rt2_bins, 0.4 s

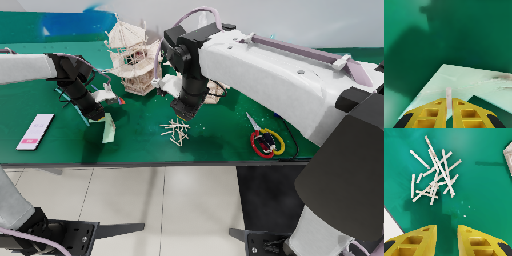R 347 -35 136, 16 19 -97, 89 -45 6, 17. L 399 326 17, -1 2 -100, -73 -69 -1, 3. Camera 60 -78 528, 50 5 -86, 5 -100 -3

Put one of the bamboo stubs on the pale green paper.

0 136 160 111 124 132 156 210 128 128 128 128 128 128 255
